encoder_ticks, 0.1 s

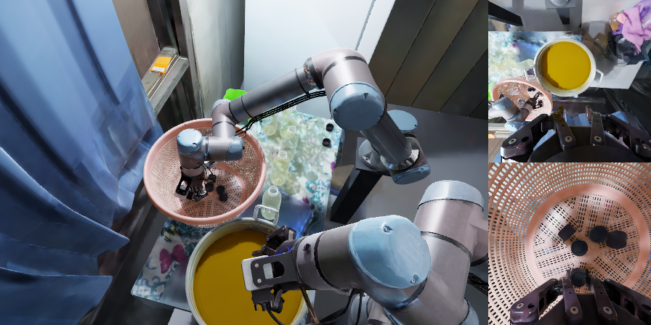R joints 106 -49 82 -127 -86 -35, 657 47 29, 6 10 -99, -79 61 1, 32. L joints 72 -127 111 -103 -82 -14, 372 359 442, 50 -2 -86, 4 100 0, 52. Camera 356 505 1036, 13 -53 -84, -97 -24 0
3259,1492,2978,603,1074,1650,32,2864,601,3317,877,1116,1891,52

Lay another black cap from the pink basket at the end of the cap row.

3255,1429,2954,687,1075,1646,0,2864,601,3317,877,1116,1891,52
